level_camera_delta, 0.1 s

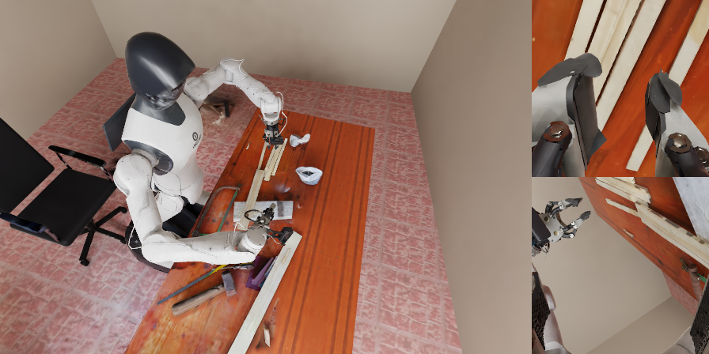R 16 1010 595, 30 46 83, -45 84 -31, 87. L 39 1068 1050, 5 97 -25, -99 3 -11, 25. Camera 1170, 0 79 62, 100 0 0

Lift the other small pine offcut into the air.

R484488527526501498501 L444511539503520502499
